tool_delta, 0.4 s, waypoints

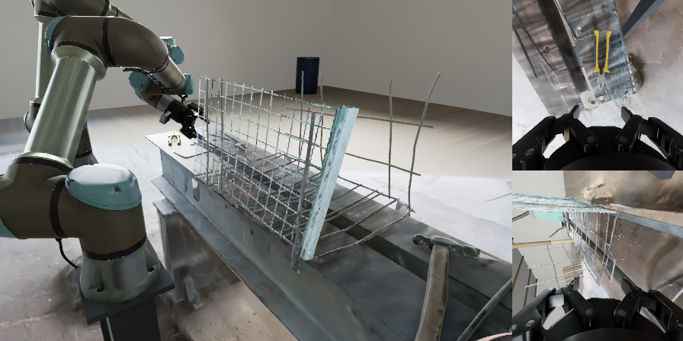R -192 344 1215, 83 48 -28, -38 86 35, 87. L -415 325 1606, -4 98 17, -97 0 -25, 87. Camera 472, 0 39 92, 100 0 0

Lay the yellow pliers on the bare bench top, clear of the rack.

done
